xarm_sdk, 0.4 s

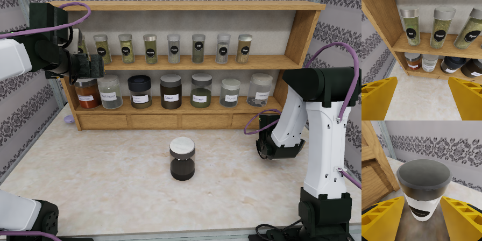R 371 -427 29, 55 -78 -29, -81 -58 2, 66. L 373 283 307, 87 9 -48, 9 -100 -1, 92. Camera -229 12 530, 82 -3 -57, -4 -100 0
right.set_servo_cartesian([371.4, -426.7, 29.3, 176.6, -73.3, -51.3])
right.set_gripper_position(603)
left.set_servo_cartesian([373.1, 283.0, 306.7, -178.6, -61.3, 4.2])
left.set_gripper_position(843)

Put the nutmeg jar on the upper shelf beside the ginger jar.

right.set_servo_cartesian([378.5, -433.9, 27.4, 175.9, -73.3, -50.0])
right.set_gripper_position(569)
left.set_servo_cartesian([373.1, 283.1, 306.6, -178.6, -61.3, 4.2])
left.set_gripper_position(850)
